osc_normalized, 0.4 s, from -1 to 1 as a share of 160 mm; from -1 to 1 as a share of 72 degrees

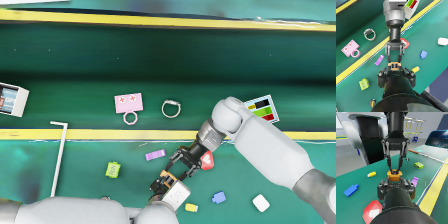R 326 -49 14, -64 55 -54, 65 76 0, 46. L 316 -40 55, 19 -16 -97, -65 -76 0, 33. Camera 430 12 868, 13 -6 -99, 0 -100 6

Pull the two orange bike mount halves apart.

[0.000, 0.004, 0.003, 0.000, 0.000, 0.000, 1.00, -0.002, 0.006, 0.228, 0.001, 0.002, 0.001, 1.00]
